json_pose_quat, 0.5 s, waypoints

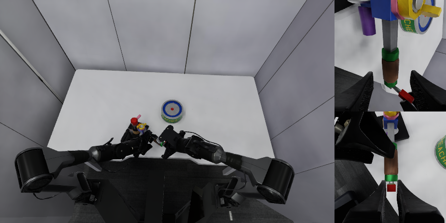R 193 -28 144, 33 46 -83, 82 -57 1, 11. L 209 36 126, 45 -56 -69, 54 -45 71, 49. Camera -89 -22 936, 50 -1 -87, 2 -100 2
{"right": {"position": [0.193, -0.028, 0.144], "rotation": [0.130, -0.846, -0.444, -0.265], "gripper": 0.011}, "left": {"position": [0.209, 0.036, 0.126], "rotation": [0.378, 0.844, 0.367, 0.101], "gripper": 0.049}}

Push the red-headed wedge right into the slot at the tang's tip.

{"right": {"position": [0.194, -0.027, 0.138], "rotation": [0.131, -0.846, -0.444, -0.264], "gripper": 0.000}}
